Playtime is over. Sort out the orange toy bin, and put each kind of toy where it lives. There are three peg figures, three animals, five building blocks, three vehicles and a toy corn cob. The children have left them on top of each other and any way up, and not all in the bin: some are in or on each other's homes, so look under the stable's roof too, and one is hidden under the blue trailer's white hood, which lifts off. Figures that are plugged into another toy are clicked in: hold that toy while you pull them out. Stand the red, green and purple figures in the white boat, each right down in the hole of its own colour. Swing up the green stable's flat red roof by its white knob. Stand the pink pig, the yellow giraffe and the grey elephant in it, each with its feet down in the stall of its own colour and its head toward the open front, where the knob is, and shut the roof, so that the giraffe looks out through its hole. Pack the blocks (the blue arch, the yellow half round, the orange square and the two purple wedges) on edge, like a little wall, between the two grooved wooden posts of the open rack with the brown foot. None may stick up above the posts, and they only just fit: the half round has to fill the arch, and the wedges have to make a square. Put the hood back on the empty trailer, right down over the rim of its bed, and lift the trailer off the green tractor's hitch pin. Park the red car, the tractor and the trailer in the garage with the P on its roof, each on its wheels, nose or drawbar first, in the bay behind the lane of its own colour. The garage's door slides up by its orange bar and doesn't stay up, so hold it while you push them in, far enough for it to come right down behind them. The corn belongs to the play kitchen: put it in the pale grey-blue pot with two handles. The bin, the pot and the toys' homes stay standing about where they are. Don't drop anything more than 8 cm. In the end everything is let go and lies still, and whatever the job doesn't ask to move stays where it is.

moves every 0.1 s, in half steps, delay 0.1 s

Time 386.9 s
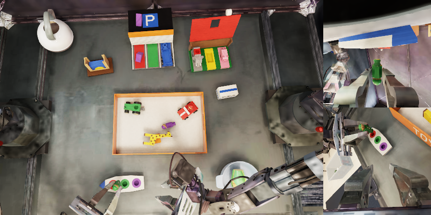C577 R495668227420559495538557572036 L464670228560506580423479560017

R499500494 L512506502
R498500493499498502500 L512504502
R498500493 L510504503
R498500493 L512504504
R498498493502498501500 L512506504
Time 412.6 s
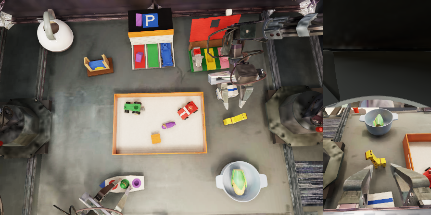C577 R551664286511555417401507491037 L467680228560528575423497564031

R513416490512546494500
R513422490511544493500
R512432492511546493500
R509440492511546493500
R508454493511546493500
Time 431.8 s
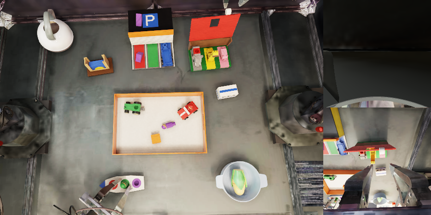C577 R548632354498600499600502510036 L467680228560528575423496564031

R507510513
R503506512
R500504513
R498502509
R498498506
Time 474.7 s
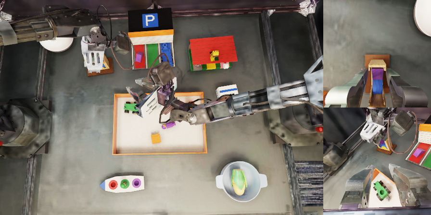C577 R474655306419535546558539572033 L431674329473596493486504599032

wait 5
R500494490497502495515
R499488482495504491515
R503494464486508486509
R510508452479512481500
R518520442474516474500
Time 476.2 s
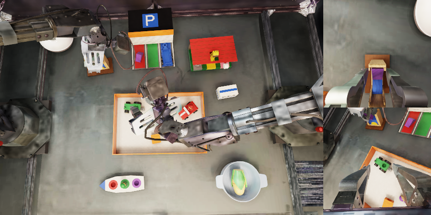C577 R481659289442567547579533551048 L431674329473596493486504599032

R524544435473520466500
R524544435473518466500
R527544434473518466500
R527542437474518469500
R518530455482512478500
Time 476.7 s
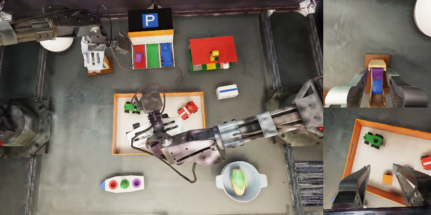C577 R488666276468587538592520532048 L431674329473596493486504599032

R514528460485508480500
R513526462487508482500
R513526464487508484500
R509522469488506486500
R507520475492504488500
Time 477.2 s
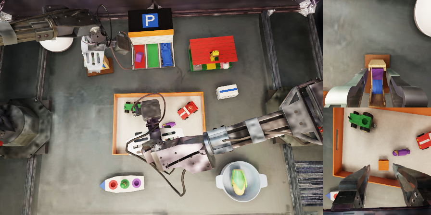C577 R492670268483594530597511522048 L431674329473596493486504599032

R508520481495504491500
R507518482493502492500
R507516482495502493500
R505516484495502493500
R504516485497502495500
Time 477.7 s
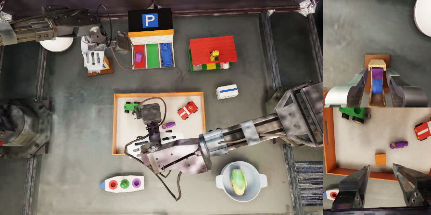C577 R494671264490596526598506519048 L431674329473596493486504599032

R501514486
R500512490
R497510495
R498510496
R497510498
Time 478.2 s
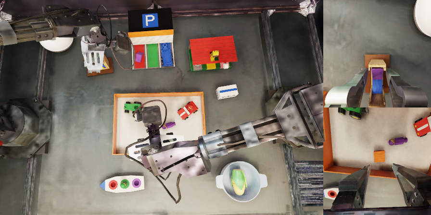C577 R495672262491597524598504518048 L431674329473596493486504599032

R497510498
R497508498
R498504499
hold
hold
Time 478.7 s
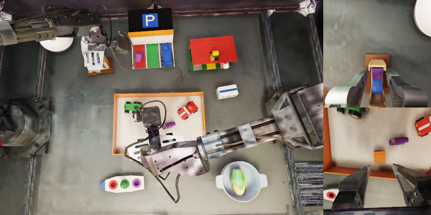C577 R495673262492597524598504518048 L431674329473596493486504599032

hold
R502508501
R503514505
R504528511
R506536512500498497500
R506536515
R505530517
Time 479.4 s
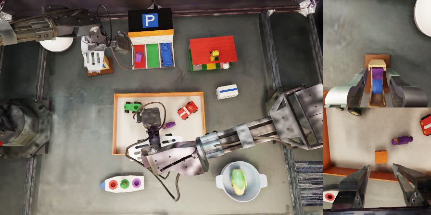C577 R494677262490597523598505519048 L431674329473596493486504599032

R503526518
R505524519
R505522519
R505520519
R503520518
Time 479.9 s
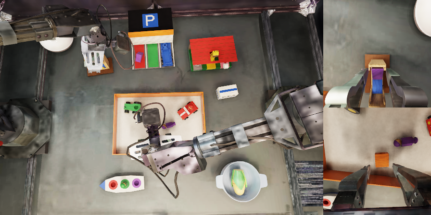C577 R494681262490597523598505520048 L431674329473596493486504599032

R502520517
R502514517
R502508517
R503506515
R502504514
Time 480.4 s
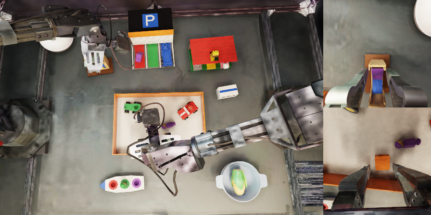C577 R494683263491597523598505520048 L431674329473596493486504599032

R503504515
R502502514
R501502511
R503502505501498498472
R503502502501498498472
R503502500500498500483
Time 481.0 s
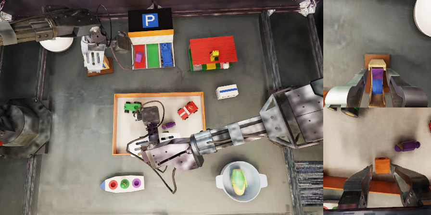C577 R493684264491597524598504519034 L431674329473596493486504599032

R503502500500500500491
R503500500500500500491
R501500498500500500491
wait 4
R500496497 L503496502
R495492496 L506490505
R496484499 L508482503
R497478498504500501490 L507476501
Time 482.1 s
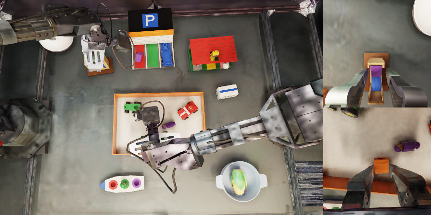C577 R494684265492597524598504519030 L432673330474596493486503599032

R489472507509500505490 L506480499
R480466512514500508490 L503484500
R480466509512500507490 L503490500
R478468511512500507490 L504490498497502500500
R478470515514502508490 L505492497496502499500
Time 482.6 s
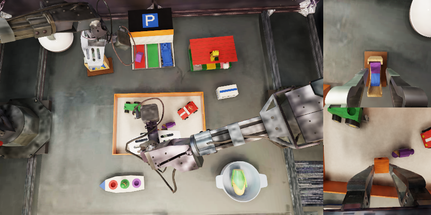C577 R493681269492594532598502519030 L433670330473596493485504599032

R478474518517502508490 L505492497495502496500
R482478513514500508490 L504494498
R483482512513500506490 L510486497492498494500
R482482513515500507490 L515480494489496491500
R482482516515502507490 L519476492487496490500
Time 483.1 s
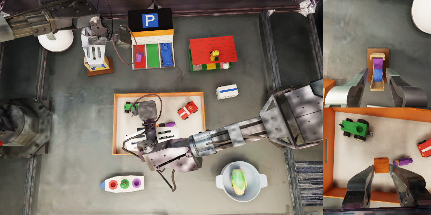C577 R491677274489590542598503519030 L435668329476597489485508599032

R479482517515500507490 L520476491487496490500
R480482515513500506490 L520476491486496489500
R482482513513500506490 L520476491487496487500
R484484513513502506490 L522476489487496487500
R482484513512502507490 L522476489487496487500
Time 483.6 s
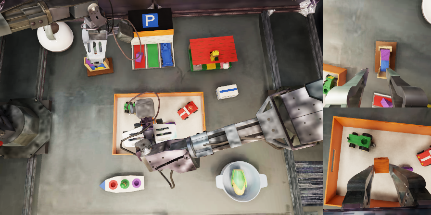C577 R488675279487585551598503519030 L440663327485597479483518597032

R482482513512502507490 L523476487486498489500
R482482513512500507490 L523476490484498488500
R483484515513502506490 L524478489484496488500
R482484516515502507490 L524482489484496488500
R483482518515502507490 L524484486484496488500
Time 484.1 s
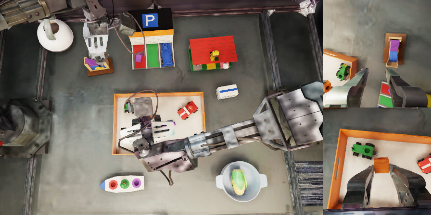C577 R486673283485579559598504519030 L445658324494595469482529594032

R484484513513500506490 L522488489486498489500
R483482515512502507490 L522488489486498489500
R482482516512502507490 L523490487483496489500
R481480518515502507490 L526488487482496488500
R482480519515502507490 L526490487482496488500
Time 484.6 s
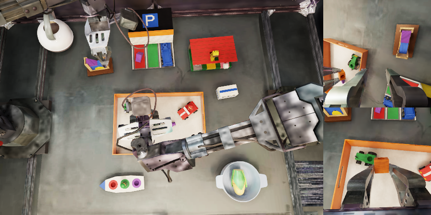C577 R484671287484573567598504519030 L450653322504592460483540590032

R483482515511502506490 L522494489485498490500
R485482516511502506490 L522496489486498489500
R483482522514502508490 L524494489484498488500
R482482526517504508490 L528492487483496486500
R482478526517504508490 L528492487481496485500
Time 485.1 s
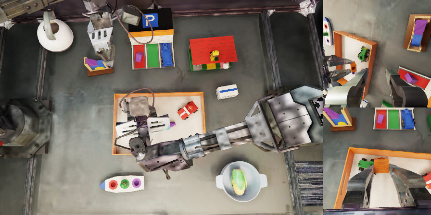C577 R482669291482565574598505519030 L455650319514586452484550585032

R487480520511504506490 L520498491485498490500
R485482522509502507490 L520498491485498490500
R483480525512502507490 L526496487484498488500
R483480528515504507490 L530494485483496486500
R483478528517504508490 L530496485481496485500
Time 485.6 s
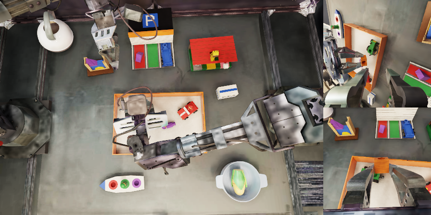C577 R480667295481558579598505519030 L460648316522580444486560579032

R485482519509504507490 L520500491487498490500
R488482516508502506490 L517504488489498491500
R488480516508502506490 L517508482489498491500
R488480518509502507490 L516512477488498493500
R488482518509504507490 L513516474487500494500
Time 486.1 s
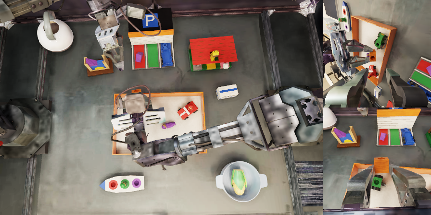C577 R479665299481552583598505519030 L465646314530573439489566574032

R492486514506504505490 L507514478490500497500
R492486507503502505490 L506518479493502499500
R493486505 L506520477494502501500
R495488503 L507522475494504501500
R496488505 L507522475494504501500
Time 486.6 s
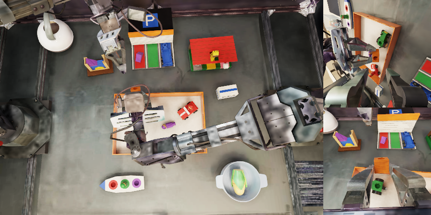C577 R478664300481549585598505519030 L467648312533571438489568572032

R496488505 L506522477494504501500
R496488505 L506522477494502501500
R499488504 L506522477
R499490502 L505522478494504501500
R500492500 L503520480494504501500
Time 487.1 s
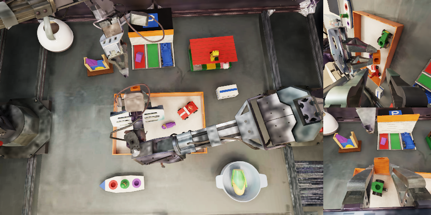C577 R478663301481548585598506519030 L468649310533571437489569572032

R499490502 L503520480494504501500
R498492499 L503520480494504501500
R498492499 L502520478
R498492499 L502520478
R500496500 L502522478
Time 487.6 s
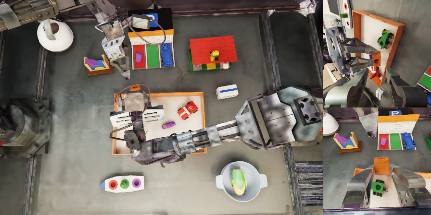C577 R478663301481548585598507518030 L469651309533570437490569572032

L503520480
L502520481
L504516482
L504516485
L504514485
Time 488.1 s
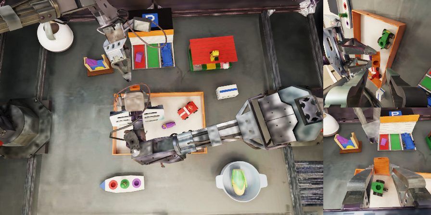C577 R478663301480548585598507518030 L469652308533570437490569572032

L503512487
L503510487
L502510488
L502510488
L500508490
L499506494
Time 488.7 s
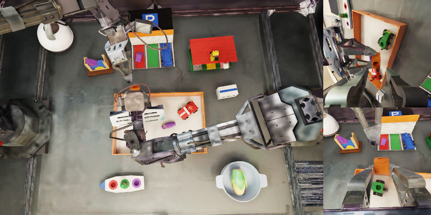C577 R478663301480548585598507518030 L470653307532570436490570571032

L498504496
L498502496
hold
hold
hold
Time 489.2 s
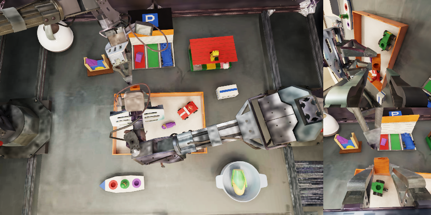C577 R478663301480548585598507518030 L470654306532569435490570570032

hold
L499504494
L497508490
L501512486
L504510485503498500500
L507508488
L506506492
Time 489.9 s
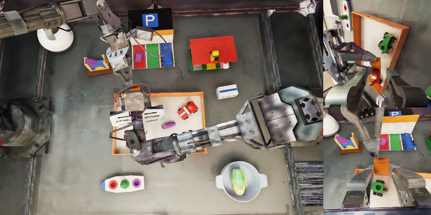C577 R478663301480548585598507518030 L470657303531569435490570570032

L505502494
L502504494
L505502494
L505504494
L505504494
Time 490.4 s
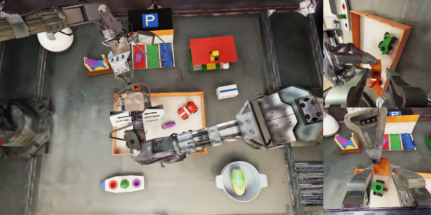C577 R478663301480548585598507518030 L471658301532570435490570571032

L504504495
L504506495
L504506495
L504508495
L504508495
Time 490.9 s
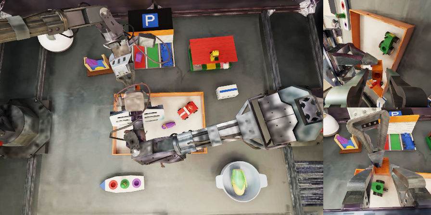C577 R478663301480548585598507518030 L472659300532570436490570571032

L502510494
L504508495
L505508497
L508506499
L504504501
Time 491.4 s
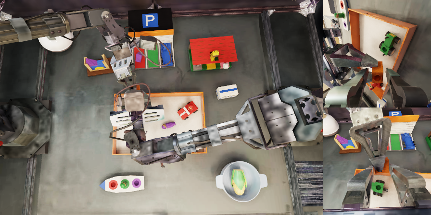C577 R478663301480548585598507518030 L472661299532570436490570571032

L503500502
L505498504
L505498504
L503498505
L503498505
L505498504501500498478
L503498502500500500477
L502498501500500500487
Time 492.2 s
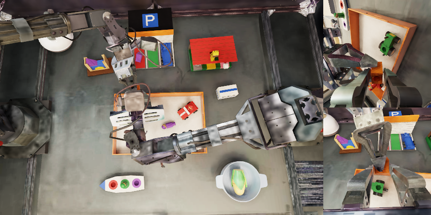C577 R478663301481548585598507518030 L473661299532570436490570571021

L503498502500498500491
L500500500500498500491
L502500501500498500491
L502500501
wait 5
R500498500500500500514
R500500500500500500510
R500498500500500500507
